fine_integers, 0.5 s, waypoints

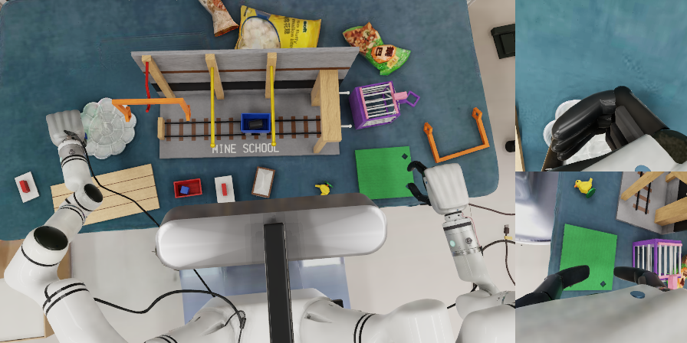R 291 -376 149, 35 39 -85, 91 8 41, 29, tips 1 99 119, -13 126 147, -18 70 92, -34 75 80, -51 77 69. L 509 461 18, 0 0 -100, 98 21 0, 19, tips -2 99 115, 17 119 145, 20 69 88, 37 74 78, 53 78 69. Camera 193 3 1127, 15 -1 -99, -10 -100 0
29141,-37581,14936,19426,22990,8464,2939,122,9940,11936,-1268,12622,14703,-1790,6961,9233,-3433,7454,8038,-5051,7692,6906,50926,46100,1834,-19743,-24434,87,1882,-217,9917,11516,1652,11893,14466,2048,6881,8762,3709,7385,7777,5317,7760,6928

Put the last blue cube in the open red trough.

29143,-37568,14940,19412,23013,8465,3470,128,9962,11903,-1268,12556,14691,-1790,6960,9233,-3433,7454,8038,-5051,7692,6906,51003,46086,3347,-19745,-24443,74,0,-216,9915,11521,1652,11893,14466,2048,6881,8761,3709,7385,7777,5316,7760,6926
